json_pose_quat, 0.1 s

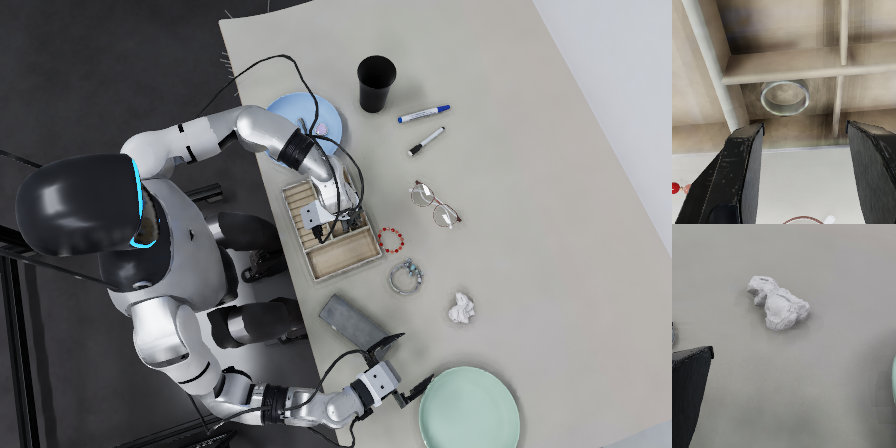R 373 -282 88, 94 29 -21, 32 -94 13, 83. L 344 26 42, 25 3 -97, -2 100 2, 33. Camera 241 -213 913, 7 25 -97, 97 -26 0
{"right": {"position": [0.373, -0.282, 0.088], "rotation": [0.051, -0.758, -0.168, -0.628], "gripper": 0.083}, "left": {"position": [0.344, 0.026, 0.042], "rotation": [0.127, -0.009, 0.992, 0.012], "gripper": 0.033}}

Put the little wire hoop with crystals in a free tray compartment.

{"left": {"position": [0.326, 0.055, 0.060], "rotation": [0.093, -0.087, 0.992, -0.004], "gripper": 0.040}}
